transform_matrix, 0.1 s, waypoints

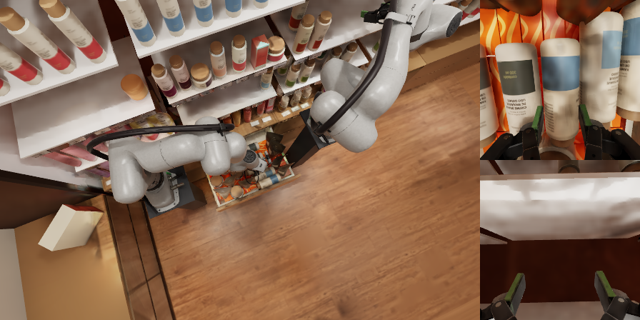R 246 -680 393, 85 0 -53, -1 100 -1, 91. L -68 -50 -277, 0 -14 -99, -100 -1 0, 50. Camera -318 148 1120, 23 -9 -97, -38 -92 -1
right matrix: -0.529 -0.008 0.848 0.246 -0.015 1.000 0.001 -0.680 -0.848 -0.012 -0.529 0.393; gripper: 0.091
left matrix: 0.009 -1.000 -0.003 -0.068 -0.990 -0.009 -0.144 -0.050 0.144 0.005 -0.990 -0.277; gripper: 0.050

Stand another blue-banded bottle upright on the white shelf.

left matrix: 0.010 -1.000 -0.002 -0.068 -0.988 -0.010 -0.151 -0.054 0.151 0.003 -0.989 -0.299; gripper: 0.051
